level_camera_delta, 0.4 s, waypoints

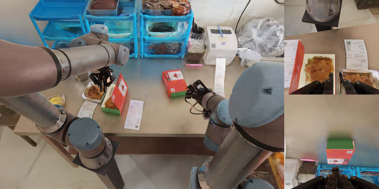R 244 701 562, -16 57 81, -98 0 -19, 0. L -207 741 595, -7 95 -32, -98 0 19, 13. Camera 852, 0 80 60, 100 1 0

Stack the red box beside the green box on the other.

R500500500 L500572501500501500501
